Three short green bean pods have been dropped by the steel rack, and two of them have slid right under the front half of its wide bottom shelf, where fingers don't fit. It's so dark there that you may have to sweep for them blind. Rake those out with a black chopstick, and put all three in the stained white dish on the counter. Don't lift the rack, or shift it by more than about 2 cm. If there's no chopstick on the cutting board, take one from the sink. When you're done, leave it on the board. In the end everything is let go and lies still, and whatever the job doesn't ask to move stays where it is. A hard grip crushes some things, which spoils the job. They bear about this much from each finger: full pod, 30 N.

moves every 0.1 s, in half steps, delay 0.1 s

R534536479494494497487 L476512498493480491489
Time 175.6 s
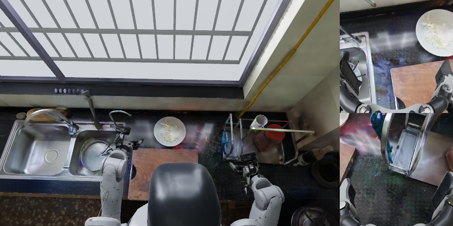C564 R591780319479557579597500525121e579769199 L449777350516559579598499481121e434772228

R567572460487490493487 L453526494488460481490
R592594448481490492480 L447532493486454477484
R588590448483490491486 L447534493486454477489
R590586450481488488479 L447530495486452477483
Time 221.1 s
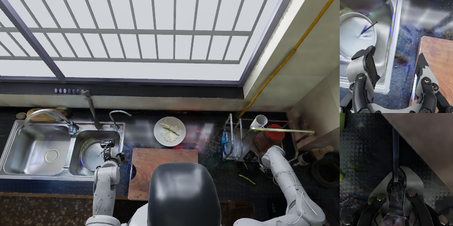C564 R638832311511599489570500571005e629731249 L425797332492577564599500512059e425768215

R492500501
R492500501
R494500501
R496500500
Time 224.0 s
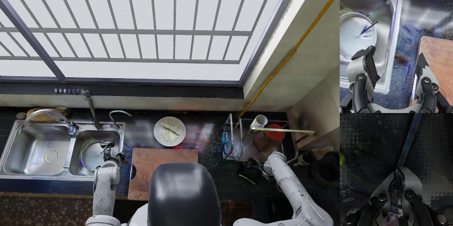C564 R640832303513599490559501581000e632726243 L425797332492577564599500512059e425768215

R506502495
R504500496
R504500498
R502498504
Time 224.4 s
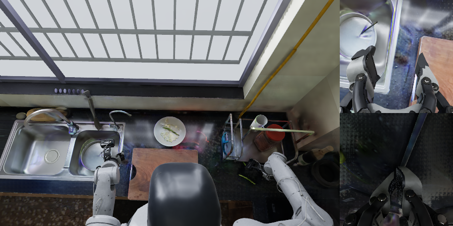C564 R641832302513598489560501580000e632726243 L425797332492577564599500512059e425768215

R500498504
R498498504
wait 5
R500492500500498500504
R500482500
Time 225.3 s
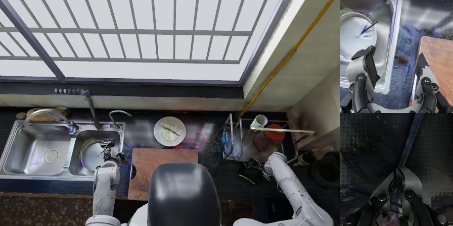C564 R641832303514598489560501580000e633726243 L425797332492577564599500512059e425768215

R498472504511506511514
R497468510520514522510
R506474503524520526519
R508482501529522530512
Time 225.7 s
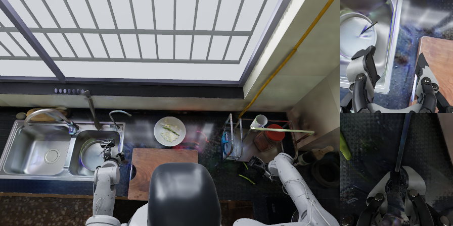C564 R639827305501600499564500577012e634721239 L425797332492577564599500512059e425768215

R510490495522518526512
R513496489518516519506
R509502489509510511500
R509504487503506506500
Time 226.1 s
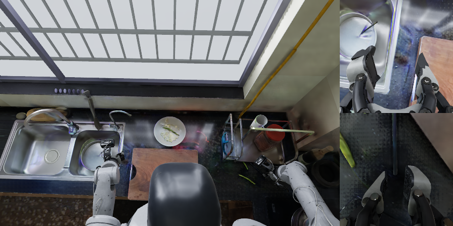C564 R639824307485597517573499568026e636715234 L425797332492577564599500512059e425768215

R503502494
R505502492
R503502494
R504502496
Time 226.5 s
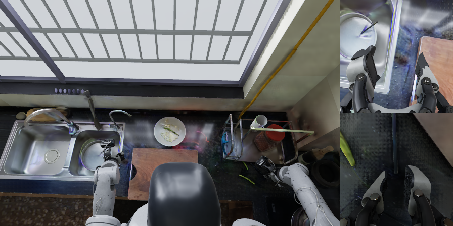C564 R639825306483597519574500567026e636714234 L425797332492577564599500512059e425768215

R502502496
R502502496
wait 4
R496510504500498498500
R491522511
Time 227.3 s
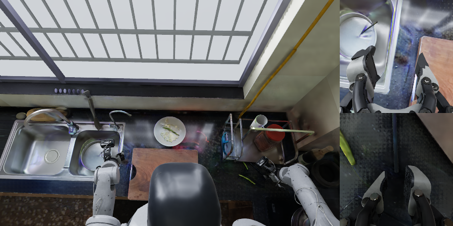C564 R640825306484597518574500567026e636715234 L425797332492577564599500512059e425768215

R487528511500496500500
R489528509
R492522505
R494518503
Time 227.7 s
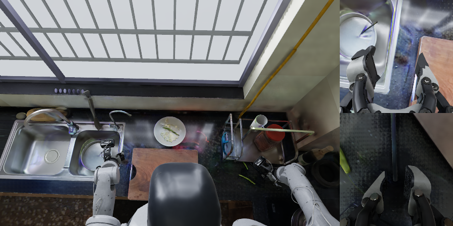C564 R639830307484597518573499568026e636718236 L425797332492577564599500512059e425768215

R496512502
R496510500
R498506500498498500495
R498504500498498500495
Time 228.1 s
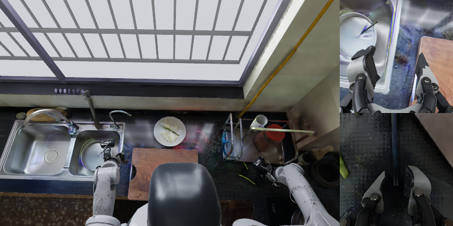C564 R638832307484597518573500568025e635720236 L425797332492577564599500512059e425768215

R498502502500500500494
R498500504502500500494
R498500504500500500494
R498502500500498500494
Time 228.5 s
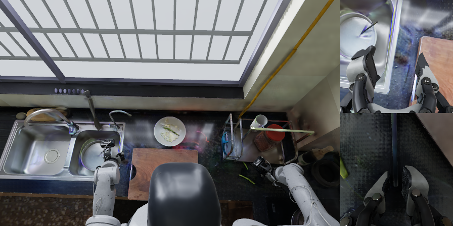C564 R638832307484597518573500568018e635720237 L425797332492577564599500512059e425768215

R496502502500500500494
R498500502500500500495
R498500502500500500495
R498500502500500500495
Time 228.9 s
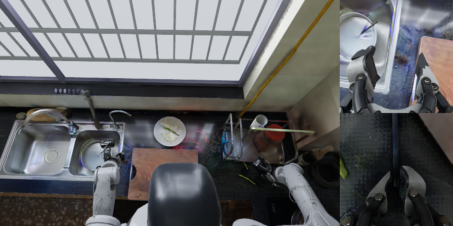C564 R638832307484597517573500568010e635720237 L425797332492577564599500512059e425768215

R498500502500500500495
hold
hold
hold
R500500500500500500507
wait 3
R500498496
R497498492
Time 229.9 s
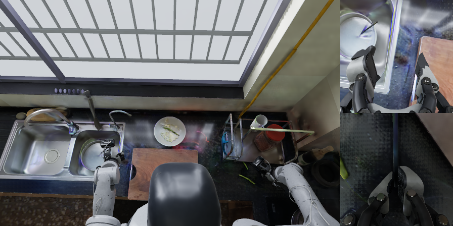C564 R638832307484597517573500569005e635720237 L425797332492577564599500512059e425768215

R496498482498498500500
R498500472498496500500
R499502466
R501502462
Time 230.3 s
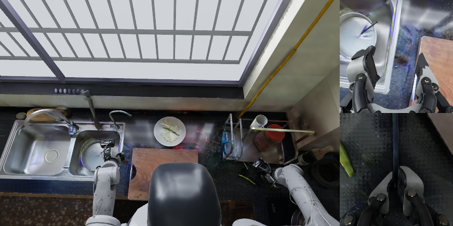C564 R637832305483597517572500570005e635718235 L425797332492577564599500512059e425768215

R501502462
R501502464
R503502464498500498500
R503500462
